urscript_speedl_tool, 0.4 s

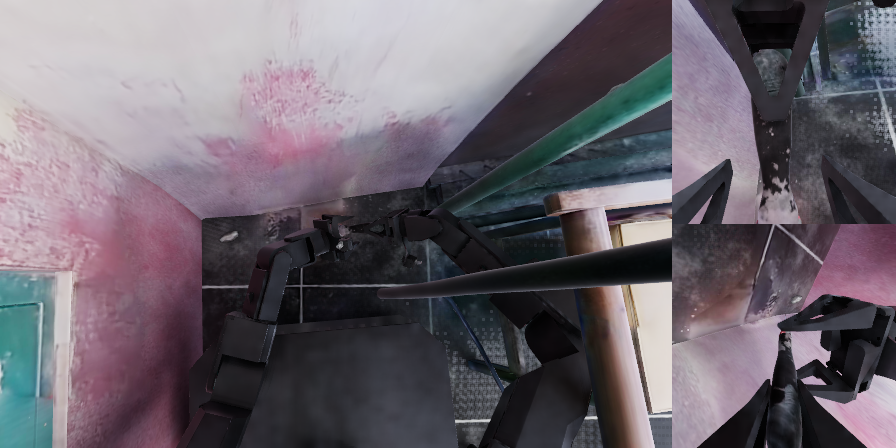R 127 893 133, -80 60 2, -55 -73 -40, 20. L 83 918 131, 82 45 35, 21 34 -92, 67. Camera 1138, 4 99 16, 100 -4 0

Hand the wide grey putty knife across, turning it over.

speedl(in_tool([0.002, 0.000, 0.000, 0.00, 0.00, -0.01]), a=5) # right
rq_move(255) # right
speedl(in_tool([-0.012, -0.002, -0.006, 0.00, 0.00, 0.00]), a=5) # left
rq_move(225) # left
